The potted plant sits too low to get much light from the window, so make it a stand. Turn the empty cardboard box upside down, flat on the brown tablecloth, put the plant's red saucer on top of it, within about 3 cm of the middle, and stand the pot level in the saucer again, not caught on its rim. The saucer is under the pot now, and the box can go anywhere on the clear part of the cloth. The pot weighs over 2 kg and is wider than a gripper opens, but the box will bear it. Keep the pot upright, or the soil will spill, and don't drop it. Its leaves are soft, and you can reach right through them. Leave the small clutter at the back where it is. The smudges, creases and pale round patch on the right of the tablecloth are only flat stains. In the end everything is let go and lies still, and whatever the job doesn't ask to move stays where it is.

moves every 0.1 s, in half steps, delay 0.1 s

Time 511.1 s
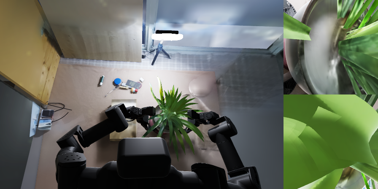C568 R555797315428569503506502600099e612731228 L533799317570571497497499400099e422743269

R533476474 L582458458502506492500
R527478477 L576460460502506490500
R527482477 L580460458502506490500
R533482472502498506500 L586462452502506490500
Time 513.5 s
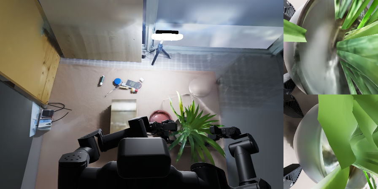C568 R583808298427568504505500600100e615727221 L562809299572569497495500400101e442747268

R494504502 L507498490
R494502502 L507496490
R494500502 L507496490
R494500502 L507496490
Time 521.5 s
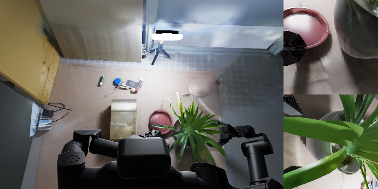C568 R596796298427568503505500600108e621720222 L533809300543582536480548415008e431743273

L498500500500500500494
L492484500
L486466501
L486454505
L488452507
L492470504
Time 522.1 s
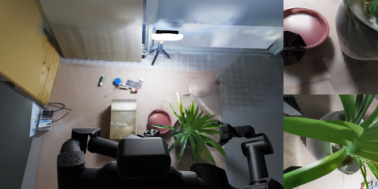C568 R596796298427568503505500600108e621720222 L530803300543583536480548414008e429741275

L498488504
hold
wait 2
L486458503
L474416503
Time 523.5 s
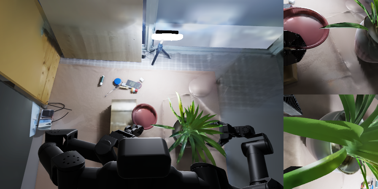C568 R596796298427568503505500600108e621720222 L505784302544582537479549415008e402730269

L422502504
L450498502
L450496502
L440496501
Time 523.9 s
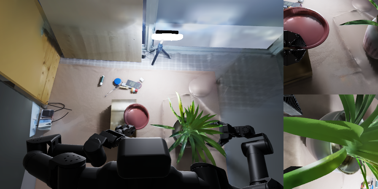C568 R596796298427568503505500600108e621720222 L493785302543582536479548415008e389723259

L424498506
L448498505
L458502504
L462508502
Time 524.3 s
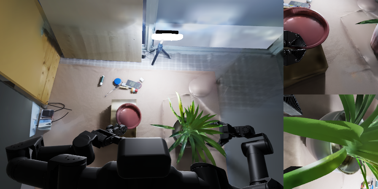C568 R596796298427568503505500600108e621720222 L481784302544582536480548415008e380711252

L456510504
L464508504
L478506503
L490512502
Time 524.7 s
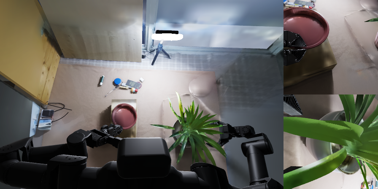C568 R596796298427568503505500600108e621720222 L474786303544582536480548415008e376703249

L498516500
L500516498
L502516496
L502516498
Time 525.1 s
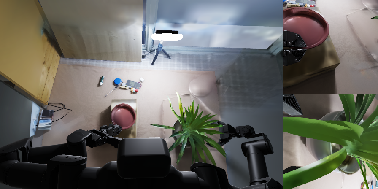C568 R596796298427568503505500600108e621720222 L473788303543582537480548415008e376703249

L502516498
L502512498e504512492
L502506498e502510492
L504504498
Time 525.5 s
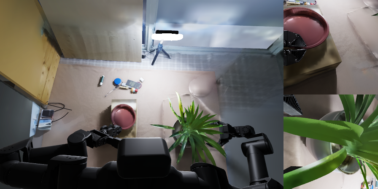C568 R596796298427568503505500600108e621720222 L473791303543583537479548415008e376704248

hold
hold
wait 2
L500500500500500500518
L500500498500500500518
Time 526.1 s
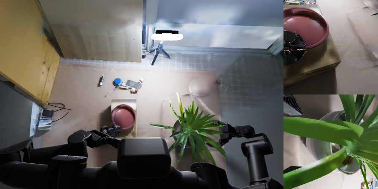C568 R596796298427568503505500600108e621720222 L473791303543582536480548415008e376705248

L500500500500500500515
L500500500500500500506
hold
hold
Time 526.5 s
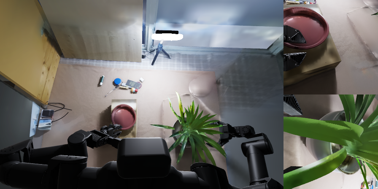C568 R596796298427568503505500600108e621720222 L473791303543582536480548415024e376704248

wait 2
L490478491
L479458481
L471448479
L473448477
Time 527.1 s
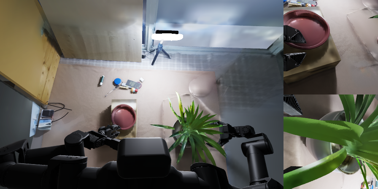C568 R596796298427568503505500600108e621720222 L471787301543582536480548415024e374700247

L483468487
L494490496
L500500500
hold
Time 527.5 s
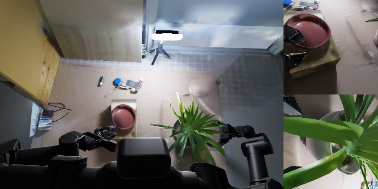C568 R596796298427568503505500600108e621720222 L468781298543582536480548415024e372690245

hold
L528500501494500496540
L558500501488498491540
L576496506487498489540
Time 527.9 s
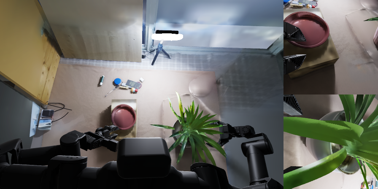C568 R596796298427568503505500600108e621720222 L471781298545583533480545413042e373694247

L574496506487498489540
L578494506487498489540
L574496506487498489535
L576496506487500489521
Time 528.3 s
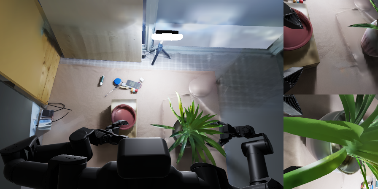C568 R596796298427568503505500600108e621720222 L486781298550583525485537409093e380711252

L574500506487500489510
L574500506487498489500e555566523
L572504502486498491500e559564519
L574506502485498489500
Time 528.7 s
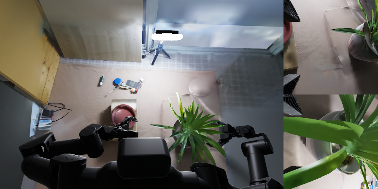C568 R596796298427568503505500600108e621720222 L501781299556581518488529405109e390725257

L572508504487498489500
L570510507488498491500
L572514504488500491500
L566514503488500493500
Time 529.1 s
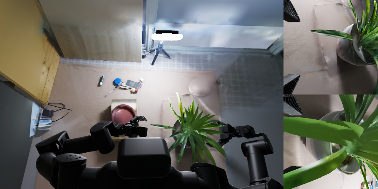C568 R596796298427568503505500600108e621720222 L516783299562578511491521403109e402735261

L566520501488500493500
L570522503490498493500
L566524501490498493500
L566524499488500493500
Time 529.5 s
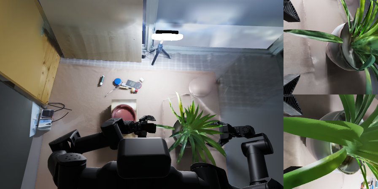C568 R596796298427568503505500600108e621720222 L529787300566575505493513401109e414741263

L564528499488500493500
L560526501490500493500
L536518500494500496500
L528514501496498496500
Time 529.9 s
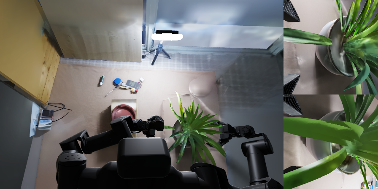C568 R596796298427568503505500600108e621720222 L541792300570572500493506400109e423745264

L532512500496500496500
L532512496494500496500
L526510499
L520508499496500498500
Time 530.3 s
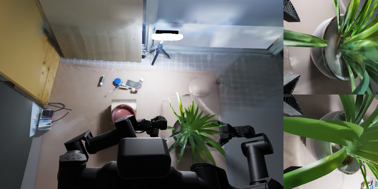C568 R596796298427568503505500600108e621720222 L546794300571570498494503400109e428747264

L518506499
L516504499498500498500
L516504501
L514506499498500498500
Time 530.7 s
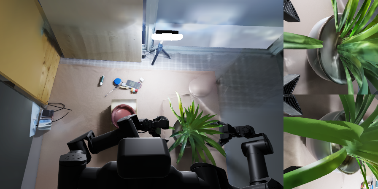C568 R596796298427568503505500600108e621720222 L550796300572569497494501400109e431747264

L514504499
L508502498
L504500498
hold
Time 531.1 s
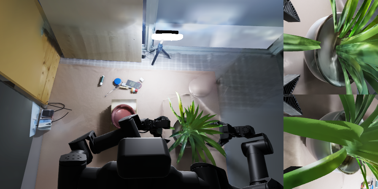C568 R596796298427568503505500600108e621720222 L551797300572569496494501400109e433748264

hold
R482518501500502500489 L516518497500500498489
R464536504500502500489 L528538497498500498489
R452544502500500502491 L532550492498500500490
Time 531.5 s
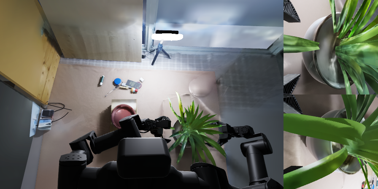C568 R595799298427569504506500600104e620721222 L553798300573568496494501400105e434748264

R452542506 L534550494498500500495
R458536506 L532540492
R462530506 L528532495
R470516505 L524516495
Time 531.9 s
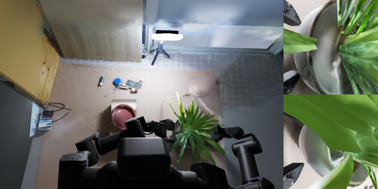C568 R586807298427568504506500600097e617725222 L560807299573568496494500400097e440749264

R474506503 L520506495e511494515
R472500505 L520500499e509492520
R468498506 L522494501
R464478508 L512474501
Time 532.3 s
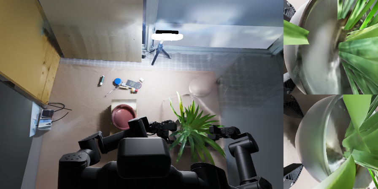C568 R583809298428569503506501600099e616726222 L562810299572569496495499400099e442748265

R460460510 L502452502
R461448514504500504500 L500436502502504492500
R463446518506500504500 L506422504504504490500
R449444519504500504500 L496416506504504490500
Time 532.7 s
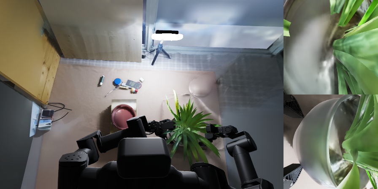C568 R578804299428570503506502600099e617724219 L558808300570571496496498400100e440748267

R433442521504500506500 L486414507502504490500e461484522
R421442524506498506500 L476418509503504488500e453482520
R419444524506498506500 L470422509505506488500
R437456517504498506500 L490434502503506488500
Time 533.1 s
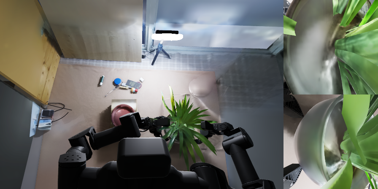C568 R569797302429570504507502600100e618722217 L548799303570572497497498400100e431745269

R437458515504498506500e492512500 L490436500502506490500
R427454518504498506500e490514504 L478430501502506490500
R437456517506498508500 L488436503504506490500
R437454517506496508500 L488436503503506488500
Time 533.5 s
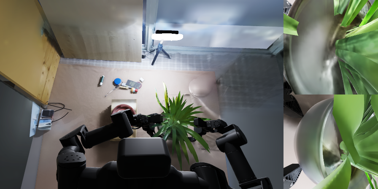C568 R560792303429571504508503600100e618723217 L540795305570572496497498400100e423743269

R425452516502496506500 L476432501501506488500
R435456517504496506500 L486438503504504490500
R435456517506498506500 L486440503504504490500
R425454516504498506500 L474436501504506490500
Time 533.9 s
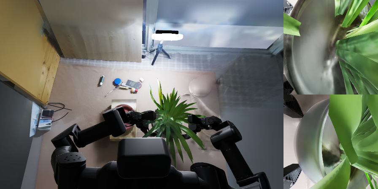C568 R551786306429571504507502600100e617724220 L530788308570571497497498400100e415739269

R433454515506496508500 L484444501504506490500
R433456515506496508500 L484448501504506490500
R421460514504496506500 L472446499502508490500
R431462513504496508500 L482450499504506490500
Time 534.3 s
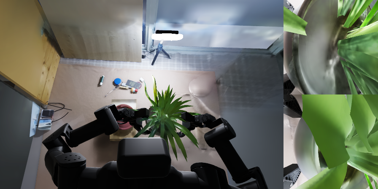C568 R543783308429571504508502600100e616726223 L522784310570571497497498400100e409736268

R431464515506496508500 L482452501504506490500
R419466514504496506500 L470454499502506490500
R423464514504496506500 L474458499504506492500
R421466516506496508507 L472464501504506492500
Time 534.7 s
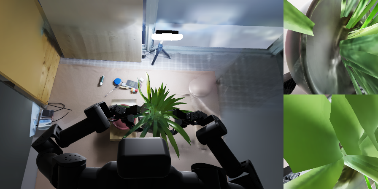C568 R531779311429571504508502600100e612731229 L510780313571571497497498400101e399730265

R413472516504496508500 L464466502502508490500
R419474516504496508500 L470470499502508492507
R419472516506496506500 L470474499502506492500
R411474516506496506500 L462476500502506492500e471480473
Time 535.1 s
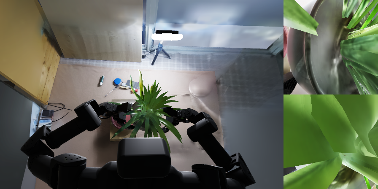C568 R520779314429570504508503600101e607736236 L499778316571571497497499400101e392725262

R419472516506496508500 L468480500502506492500
R419470516506494508500 L468480500502506492500
R411470516504494508500 L460480500500506492500
R419470516506496508500 L468482500500506494500
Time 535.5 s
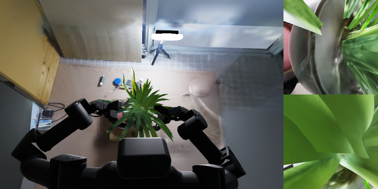C568 R508779317429571504508503600101e600739243 L487778318571570497497500400101e387720257

R419470516506496508500 L468482500500506492500
R411472518506496506500 L460482502500506492500
R419472516506496506500 L468480500502506492500
R427482516506496508500 L470490501502504492500
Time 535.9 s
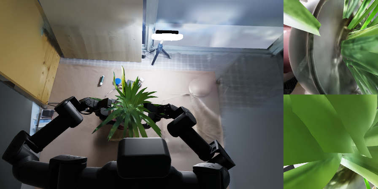C568 R496779320429571504508502600101e592743250 L475778321571570497497499400101e382714254

R429494514504496508500 L468498502500506492500
R442492511504496506500 L482496497500506494500
R466500508506496506500 L504506496502504494500
R478508507506496506500 L516516493502504494500
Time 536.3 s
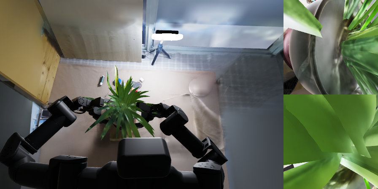C568 R487782321429570504508502600101e586744253 L467781323571570497496499400100e380712253

R482510503504498506500 L520520491500504494500
R484504503504498506500 L518514491500504494500
R486498505504498506500 L516508493502504494500
R488496507504498506500 L516506495502504494500
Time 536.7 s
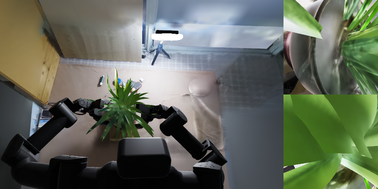C568 R487788321429570504507502600101e585745252 L466786322571570497496499400100e382714253

R488490507504498506500 L516498495502504494500
R488490507 L516496495502504494500
R492494506 L516496495502504494500
R494500504 L516498495502504494500
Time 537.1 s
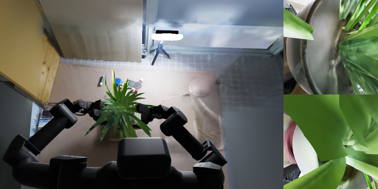C568 R487789321427569503506501600101e585745251 L466789322572570497496499400100e382716252

R496504504 L518498495500504494500
R498508504 L518500495500504494500
R498506504 L516500495
L514498493
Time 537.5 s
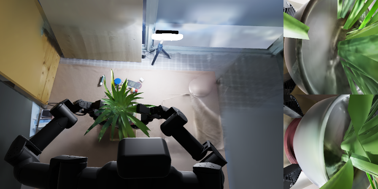C568 R486790322427568504505500600100e585745251 L466790323573569496495499400100e383717253

R498498502 L512498493
R498496502 L512496493
R498496502 L512496493
R498496502 L512496493
R498498502 L512496493
R498498502 L512496493
R498498502 L512496493
R498498502 L512496493
R498498502 L512496493
R498498502 L512496493
R498498502 L512496493
R498498502 L512496493
R498498502500502500514 L512496493500502498514
R498498502500502500509 L512496493500502498508
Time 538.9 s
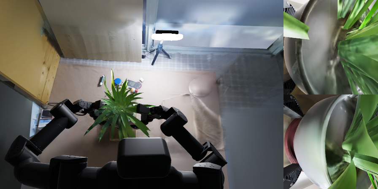C568 R486790322427568504506501600100e585746250 L466790323573568496495500400101e383717253

R498496502502500500507 L512496493500502498507
L508494498
R504504498 L504496498
R504504498 L504498500
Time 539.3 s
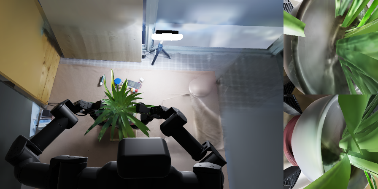C568 R486789322426568505506499600108e585746250 L467790322573568496495499400108e383717253

R502504498 L504498500
R502504498
R522494497 L482490501
R544484496 L462482502
R562476497 L446478501
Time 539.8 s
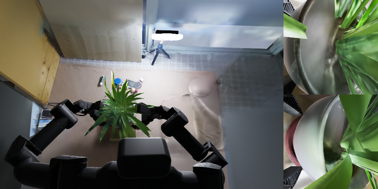C568 R489789322427568505506500600108e587745250 L467788321574567495493500400108e383716252

R568474497 L436484497
R570474497 L434488495
R570474497 L434484493
R570474497 L429482491
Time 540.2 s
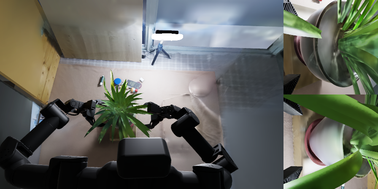C568 R502783321427568505506500600108e596742246 L458782320575566495493500400108e378708250

R572474496 L427482492500498506500
R548484498 L448494497500496506500
R546480498 L450488498498496504500
R552470493 L444476497
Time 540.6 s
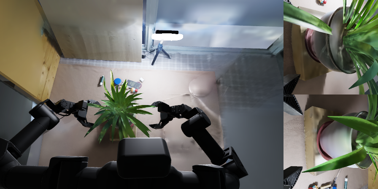C568 R513779320427568505506500600108e603737242 L449777318575566495493500400108e374698248

R564466499 L434474501500496506500
R544478498 L450486500500496506500
R550456498 L442470503498498506500
R564428493 L428446506
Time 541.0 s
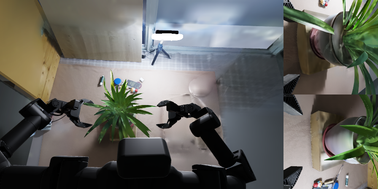C568 R523773320427568505506500600108e609733239 L441771316575566494493500400108e372689248

R550448504 L442464511500496506500
R518482503 L470496507500496506500
R500500496 L486510501
L486508503
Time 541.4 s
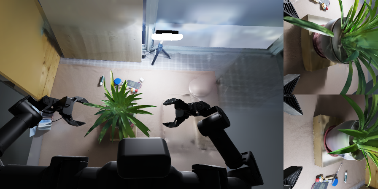C568 R531765320427568505507499600108e613729238 L434764317575566495493500400108e372681248

L486508503
L486508503
L488506503
L492504502
